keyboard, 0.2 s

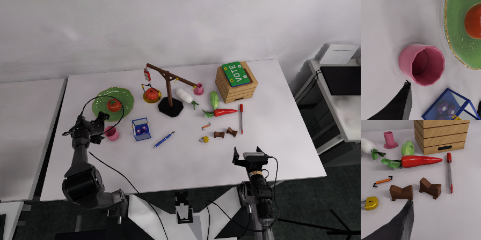R 284 902 341, -2 36 93, 100 3 1, 99. L -399 893 463, 1 87 50, 35 -47 81, 98. Camera 1034, -2 87 49, 100 3 0

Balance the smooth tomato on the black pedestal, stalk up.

L> d3 r2 w17 e6 j5
